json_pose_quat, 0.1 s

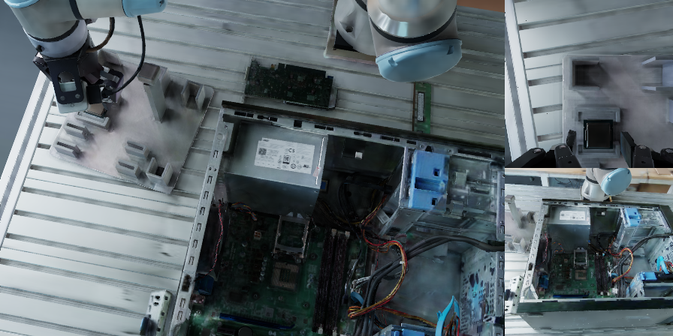R 260 -443 49, 0 0 -100, 16 99 0, 52. Camera 667 -99 896, -37 -7 -93, -19 98 0
{"arm": {"position": [0.260, -0.443, 0.049], "rotation": [0.000, 0.078, 0.997, 0.000], "gripper": 0.052}}

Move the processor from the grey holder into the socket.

{"arm": {"position": [0.260, -0.443, 0.053], "rotation": [0.001, 0.079, 0.997, 0.000]}}
